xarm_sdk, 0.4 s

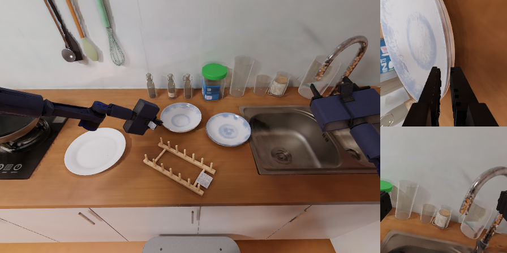R 518 -425 353, 99 1 11, -2 -96 29, 82. L 637 147 63, 41 -58 -70, -40 57 -71, 7. Base. Head 0 47. Camera 46 -2 672, 68 1 -73, 0 -100 0
right.set_servo_cartesian([518.0, -424.6, 352.5, 69.6, -71.8, 109.9])
right.set_gripper_position(850)
left.set_servo_cartesian([636.7, 146.7, 62.7, -134.4, 0.1, -144.8])
left.set_gripper_position(76)
base.move(0.0, 0.0, 0.0)
head.move(0.1, 47.0)

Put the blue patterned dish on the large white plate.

right.set_servo_cartesian([518.0, -424.6, 352.5, 69.3, -71.8, 110.3])
left.set_servo_cartesian([638.3, 144.1, 57.7, -134.4, 0.2, -144.8])
left.set_gripper_position(75)
head.move(0.0, 46.9)
